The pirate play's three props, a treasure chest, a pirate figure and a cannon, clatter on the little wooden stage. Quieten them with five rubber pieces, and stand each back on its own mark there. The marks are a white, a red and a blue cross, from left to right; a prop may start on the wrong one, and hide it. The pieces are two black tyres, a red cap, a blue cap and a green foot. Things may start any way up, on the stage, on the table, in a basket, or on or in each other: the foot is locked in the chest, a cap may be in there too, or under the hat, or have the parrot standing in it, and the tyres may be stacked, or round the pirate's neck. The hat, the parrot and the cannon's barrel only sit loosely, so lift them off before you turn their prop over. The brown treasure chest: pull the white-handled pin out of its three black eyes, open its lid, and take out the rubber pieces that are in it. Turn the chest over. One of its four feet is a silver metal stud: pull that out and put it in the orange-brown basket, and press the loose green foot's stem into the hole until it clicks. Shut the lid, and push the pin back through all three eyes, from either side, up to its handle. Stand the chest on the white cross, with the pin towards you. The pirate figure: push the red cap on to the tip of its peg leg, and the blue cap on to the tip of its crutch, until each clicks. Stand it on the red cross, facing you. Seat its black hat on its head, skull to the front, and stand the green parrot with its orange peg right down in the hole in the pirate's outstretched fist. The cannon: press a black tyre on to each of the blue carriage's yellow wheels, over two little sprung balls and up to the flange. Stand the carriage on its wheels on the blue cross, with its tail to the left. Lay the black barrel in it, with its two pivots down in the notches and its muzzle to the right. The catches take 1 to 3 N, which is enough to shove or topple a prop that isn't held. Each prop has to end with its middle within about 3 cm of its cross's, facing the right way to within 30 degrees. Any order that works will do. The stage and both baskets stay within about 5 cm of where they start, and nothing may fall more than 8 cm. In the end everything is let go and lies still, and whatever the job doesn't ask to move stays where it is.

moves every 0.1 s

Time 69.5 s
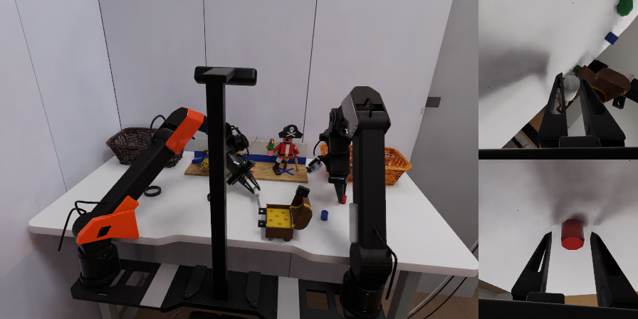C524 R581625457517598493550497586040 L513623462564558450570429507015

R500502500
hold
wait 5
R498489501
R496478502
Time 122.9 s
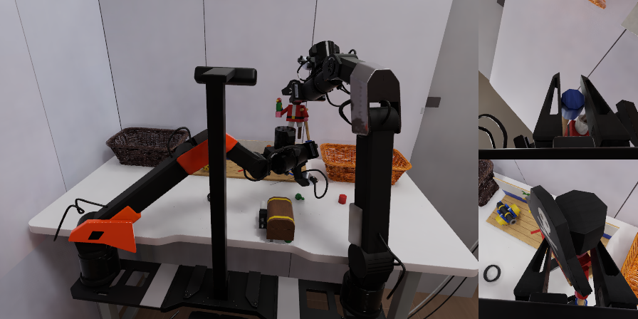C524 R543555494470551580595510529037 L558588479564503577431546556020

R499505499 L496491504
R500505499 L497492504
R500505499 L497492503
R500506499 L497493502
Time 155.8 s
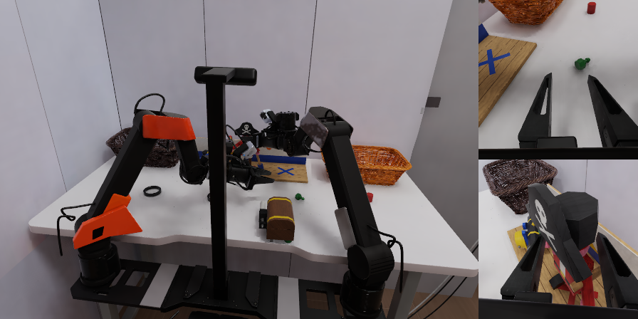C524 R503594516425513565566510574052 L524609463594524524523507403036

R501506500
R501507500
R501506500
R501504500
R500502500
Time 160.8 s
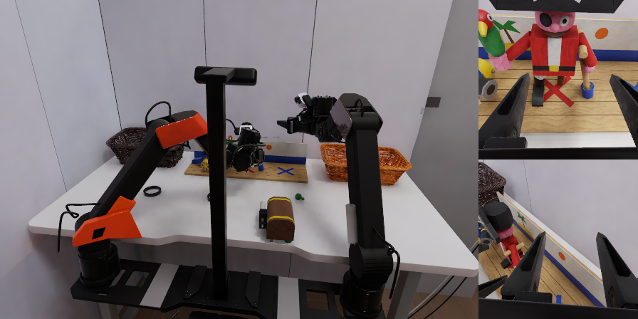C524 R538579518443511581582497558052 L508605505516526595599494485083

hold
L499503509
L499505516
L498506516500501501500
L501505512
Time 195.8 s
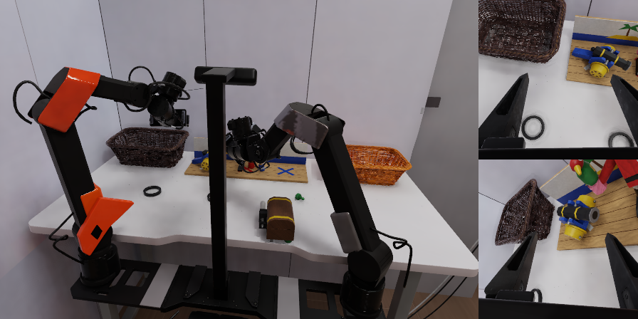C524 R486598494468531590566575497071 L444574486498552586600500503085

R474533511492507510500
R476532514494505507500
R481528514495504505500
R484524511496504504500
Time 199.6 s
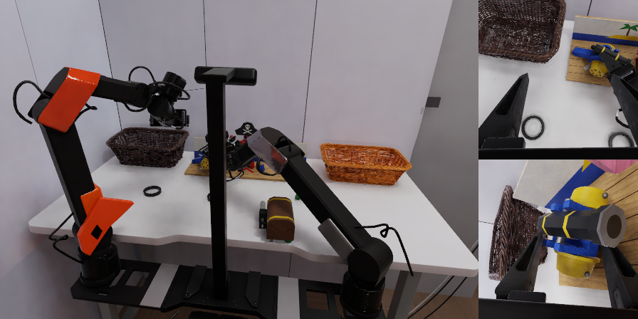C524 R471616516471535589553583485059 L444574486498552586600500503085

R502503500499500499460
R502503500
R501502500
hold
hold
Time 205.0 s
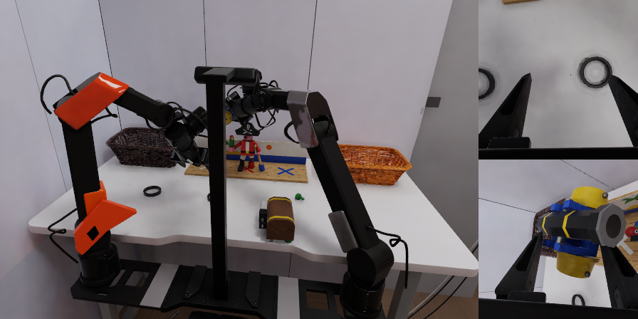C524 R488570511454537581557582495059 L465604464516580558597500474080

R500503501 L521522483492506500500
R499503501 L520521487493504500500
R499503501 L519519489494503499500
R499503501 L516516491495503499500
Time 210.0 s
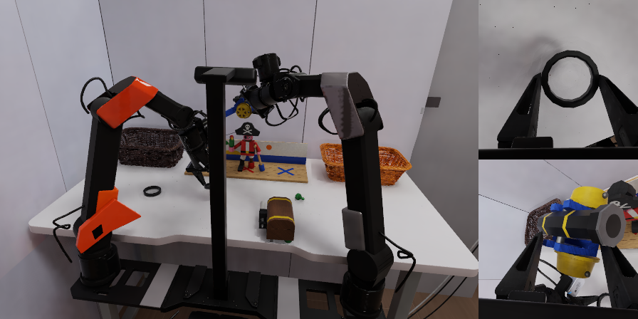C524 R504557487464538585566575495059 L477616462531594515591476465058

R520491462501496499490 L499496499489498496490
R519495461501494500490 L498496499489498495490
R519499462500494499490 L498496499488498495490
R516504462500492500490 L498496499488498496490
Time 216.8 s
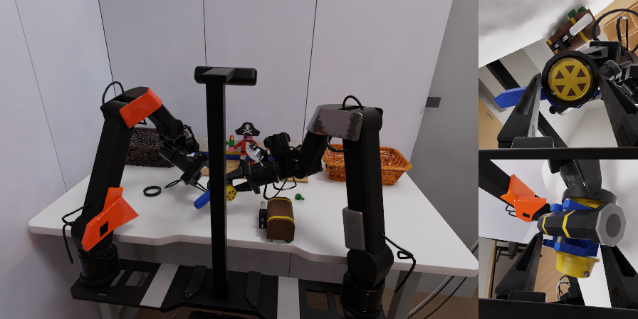C524 R487604441406534509534582546059 L481608448579538451561444556058

L503499496
L504500496
L503499495
L502498496
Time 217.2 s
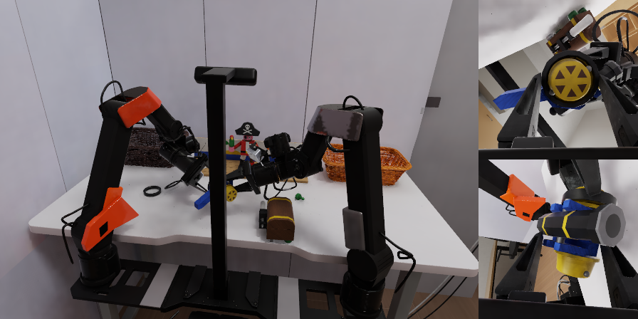C524 R487604441406534508534583545059 L481609448579538452561444556058

R499499501 L502498497
R499499502 L502499497
R499499502 L502499497
L502499497
L502499497
L502499497
L502499497
L502499497
L502499497
L502499497
L502499498
L502499497500501500514
L502499497500501500513
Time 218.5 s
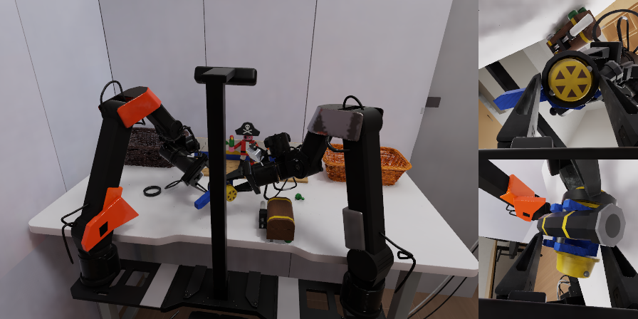C524 R487604442406533509534582546059 L482608447579538451561444556064

L502499498500501500511
R501503497 L498500503
R501503497 L498501503
R501503497 L499501502
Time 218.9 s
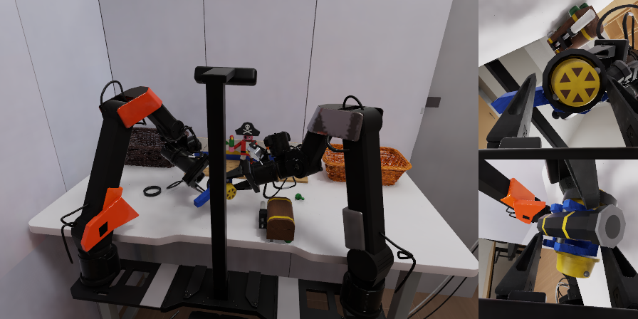C524 R486604442406533510534582547058 L482608446578538451562444555069

R501502498
R500502498 L491497507
R500502499 L482494513500499500500
L477491517
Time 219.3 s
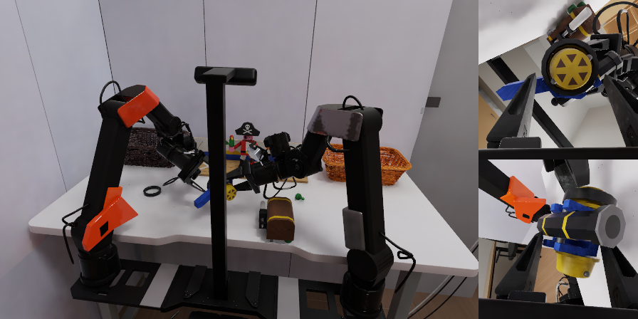C524 R487604442406533509534582546058 L478606449579538451561442555069

L476491517
L474496515503500507510
L473503513508500513510
L475506510511501515506
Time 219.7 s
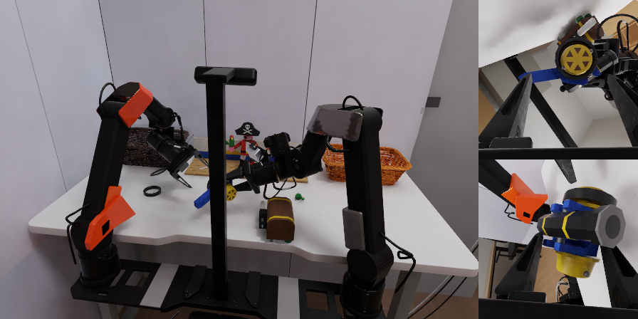C524 R486604441406533509534582546058 L467606454573550454568447551079

L478505508512501515500
L479506508512501515500
L479507508512500515500
L477507510512499516500
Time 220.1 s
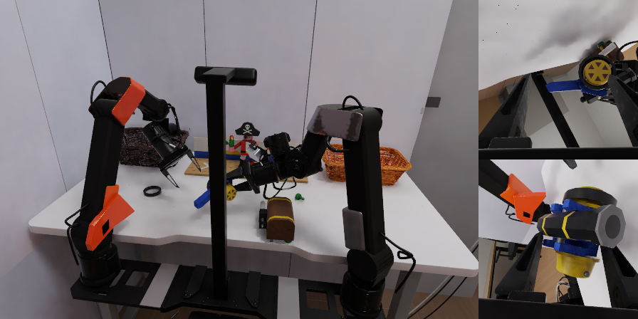C524 R486604441406533509534582546058 L458609458559571463579456542079

L476507511512499516500
L475507511511498516500
L474508512511498516500
L472507512511498516500
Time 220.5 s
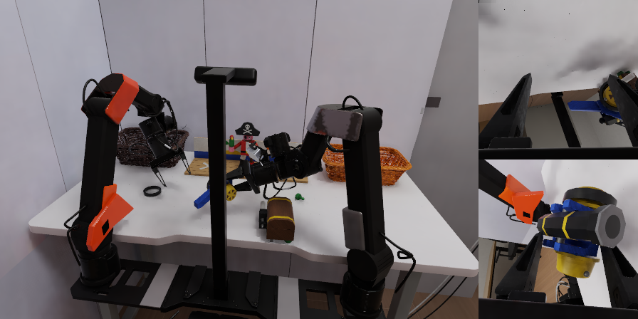C524 R486604441406533509534582546058 L448613462541588476587469538079

L470506512510497516500
L468505512510497516500
L469504511509497515500
L480502507506498510500
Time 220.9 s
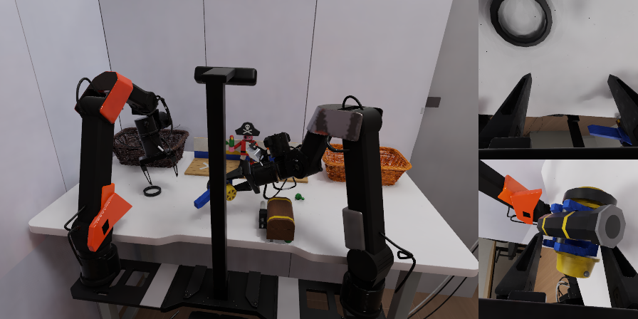C524 R486604441406533509534582546058 L436615467522597489591483538079

L484501506504499508500
L483501507504499508500
L483501507505498508500
L486501506505499507500
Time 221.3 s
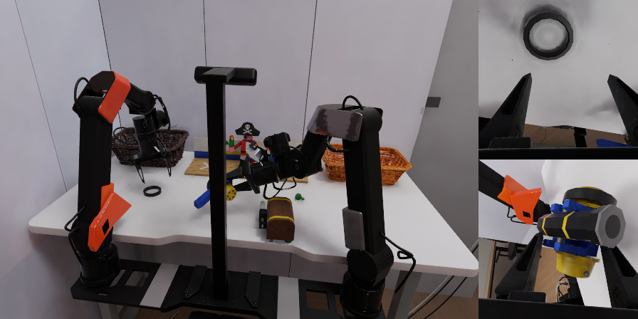C524 R486604441406533509534582546058 L430616470512599495592491539079

L491501504503499504500
L493502503502499503500
L493504503502499503500
L493504503502499503500
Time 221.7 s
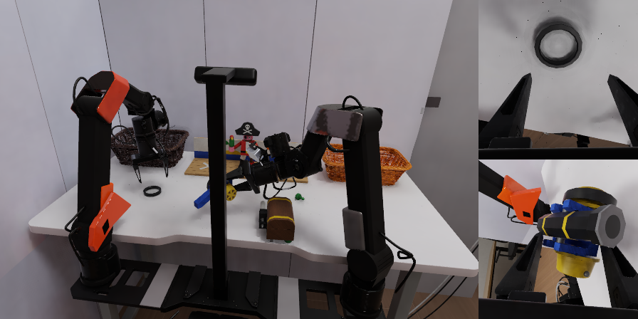C524 R486604441406533509534582546058 L427617471507600498592494540079

L493504503502499503500
L494504503502500504500
L495504502501500503500
L497503501
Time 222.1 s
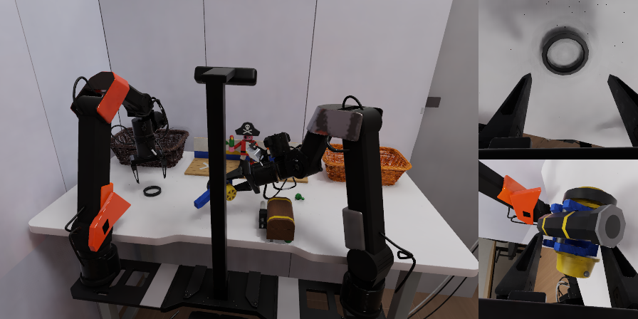C524 R486604441406533509534582546058 L425618472504600500591497540079

L499502500
hold
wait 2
L498509502500497501500
L498516502500494501500
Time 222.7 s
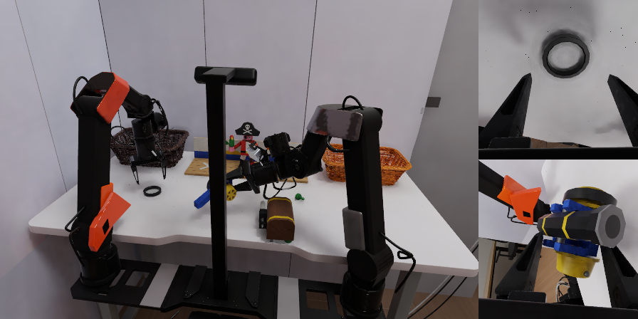C524 R486604441406533509534582546058 L425619472503600501590497542079

L498515500500494501500
L498514499499497501500
L499512500
L499512500
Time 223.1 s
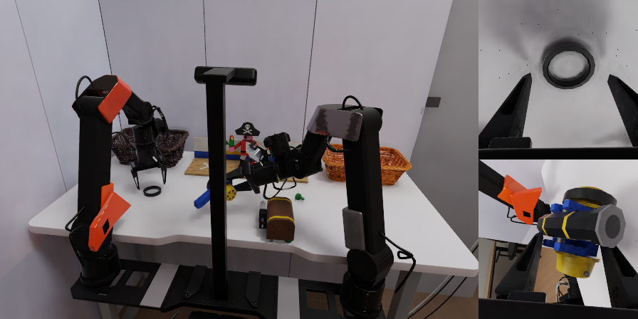C524 R486604441406533509534582546058 L424624472503600501589497546079

L499511500
L499507500
L499507500
L500508500
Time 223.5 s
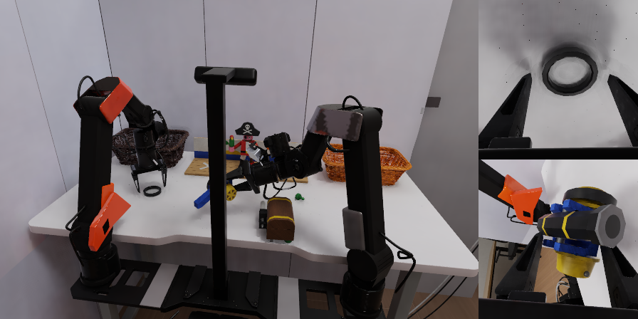C524 R486604441406533509534582546058 L424627472502600501589497546079

L500509500
L500506499499499500460
L500503499500499500460
L500502500500499500460
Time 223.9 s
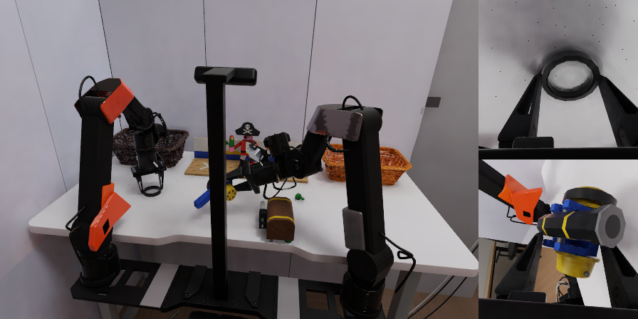C524 R486604441406533509534582546058 L424628472502600501589498546057

L500501500500500500460
L500501500500500500460
L500501500500500500460
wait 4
R506495508501504500490 L500495500
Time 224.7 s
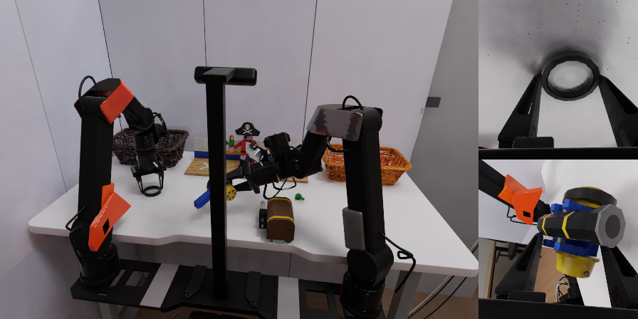C524 R486604442406533509534582546058 L424628472502600501589497546057

R511490516501507500490 L500489500
R519485523502511500490 L500485500
R523481529504514500490 L500483501
R521481525504512500490 L500484501
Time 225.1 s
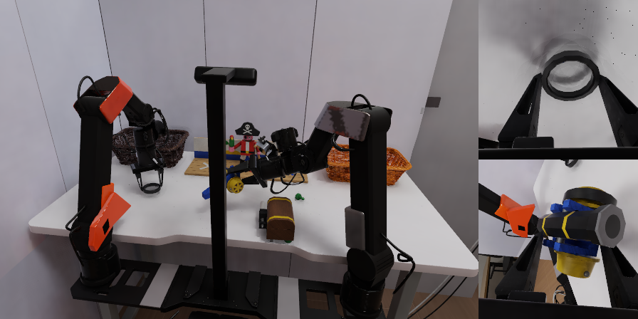C524 R493601449409535522541581542058 L424625472502600500589498546057

R522483524503512499490 L500490505504499502490
R525484526502514498490 L500495508507498504490
R523486524502512499490 L501496508507498504490
R523486524502512499490 L504496511509497505490
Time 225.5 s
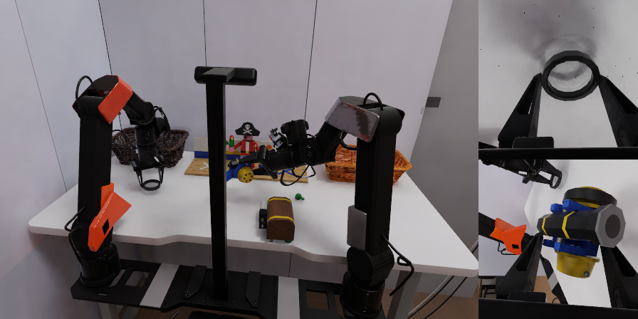C524 R502597458415537537550579536058 L424624475497600507587499550057

R525488527501514498490 L505497516512496507490
R522490523501513498490 L506497513511497505490
R522489523501513499490 L509496513511497504490
R524490526500514499490 L510495516514495505490
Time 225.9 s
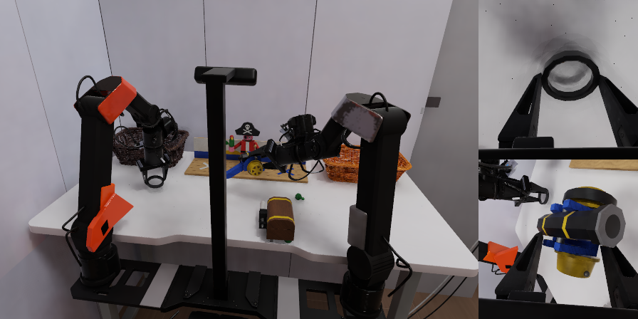C524 R510596466424540551558577526058 L426623481488597523583498555057

R521491523500512499490 L510495513512497503490
R520490525501512500490 L512495511512497502490
R522490528500514501490 L513493514515495501490
R519491525500512501490 L514494512512496501490
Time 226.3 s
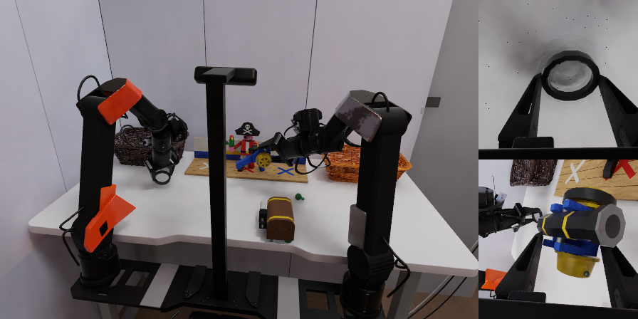C524 R519593476433540563561577515058 L430622487483591539580490559057

R519491526500513501490 L515493510512496500490
R520491529500514503490 L518492512515495499490
R517491525501511503490 L516494509512497498490
R515491523501510502490 L519493508512497497490
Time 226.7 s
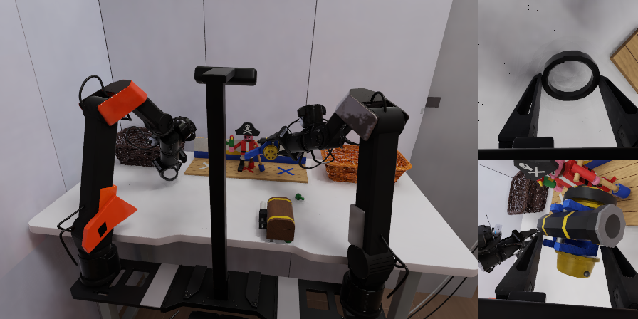C524 R525591485443539572561579505058 L436620491481583553575478562057

R513489522501510503490 L524491511516495496490
R509491516501506502490 L532490510518495494490
R505495508 L532491508517495493490
R502498503 L533491505517496491490
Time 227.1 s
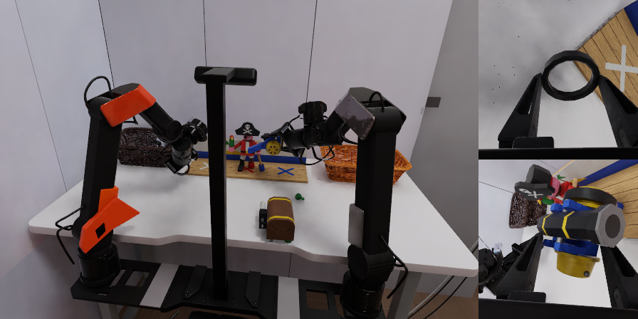C524 R528589489447538576559580501058 L447616495483569570567456560057

R501497502 L534490504516497490490
R501497502 L535490501515497489490
R501497502 L535489500515497488490
R501498501 L536490496514498487490
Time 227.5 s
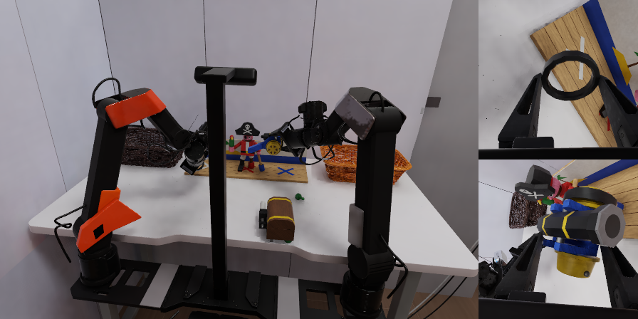C524 R528589489447538576559580501058 L461611496490555583554433551057

R501498501 L537490495514498486490
L537489492513499485490
L537490491512499485490
L536489489511499484490
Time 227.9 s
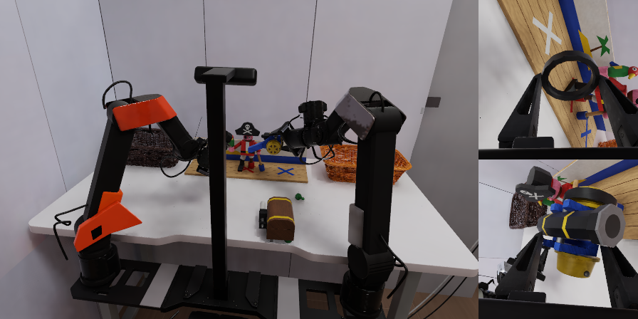C524 R528588489447538576559581501058 L475607493497541591535415539057

L536490488510500484490
L523494492506500490490
L522494491505500490490
L528490488507500485490
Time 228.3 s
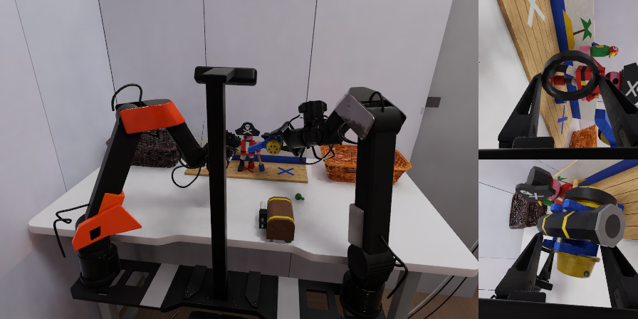C524 R528588489447538576559581501058 L484604489503532595519407531057

L523492490506501489490
L523493488505501489490
L526490486506500485490
L522492489504501489490
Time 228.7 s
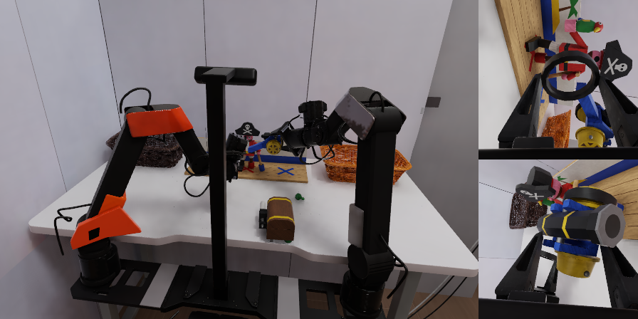C524 R528588489447538576559581501058 L494601483509524597502403523057

L522493488504501489490
L525490486505500484490
L533489479506501480490
L534490478505502480490
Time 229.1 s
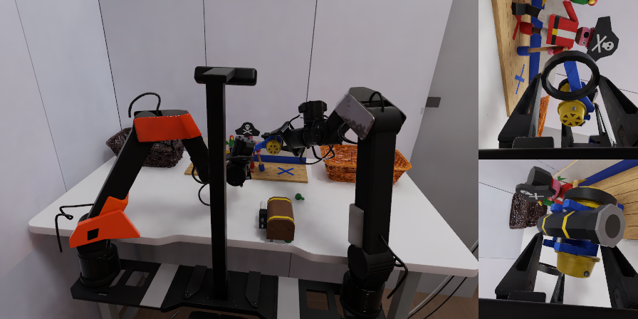C524 R528588489447538576559581501058 L503597477513515598480404517057

L532491480504502481490
L531491481503501481490
L530491482503501480490
L531491484503502480490
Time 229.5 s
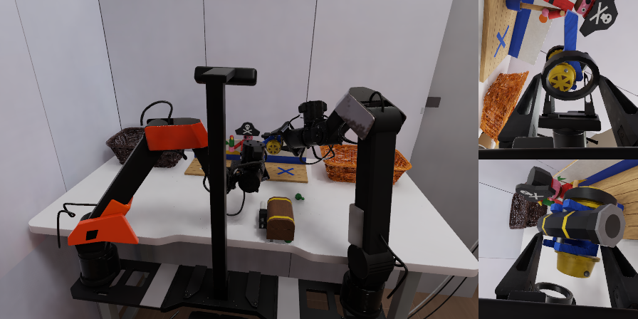C524 R528588489447538576559581501058 L514593470517506598454412514057

L529493494502502482490
L526495503501501485490
L521495507501500488490
L513497505501500493490
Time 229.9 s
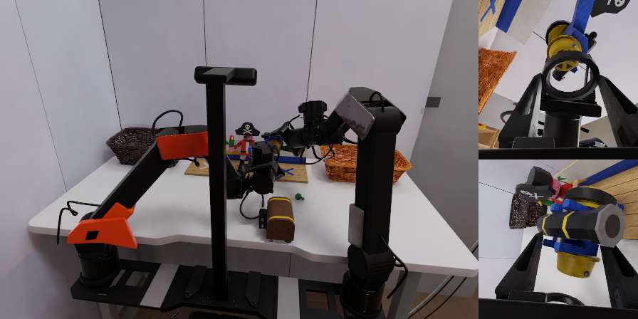C524 R528588489447538576559581501058 L523591469519501598439422513057

L507498508500501497490
L505498510
L503497512
L503498510
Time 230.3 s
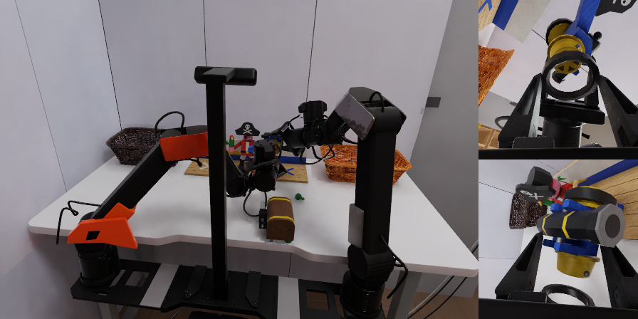C524 R528588489447538576559581501058 L524591473520501598437423513057

L503499508
L503498508
L503498508500500499490
L503498507
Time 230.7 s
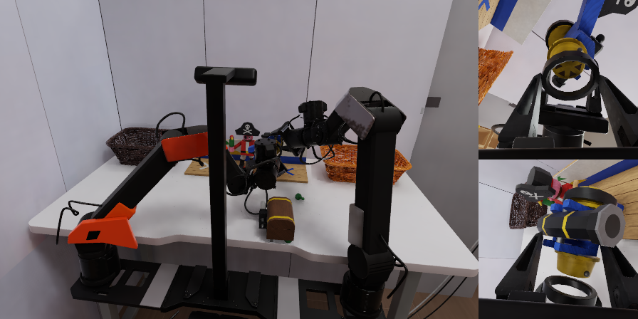C524 R528588489447538576559581501058 L525591475519501598437424513057

L502498504
L502498502
L501498501
L501498501
L501498501
L501498501
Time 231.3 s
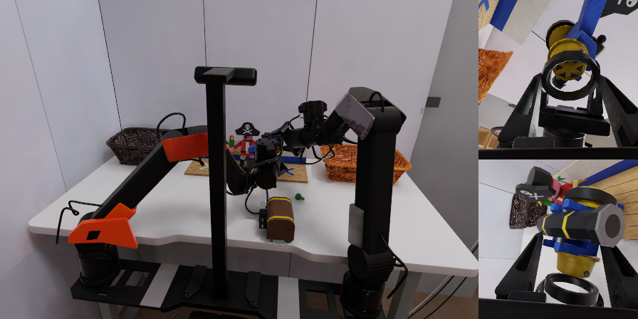C524 R528588489447538576559581501058 L525591476519501598437424513057

L501498501
hold
hold
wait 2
L499500503499499500490
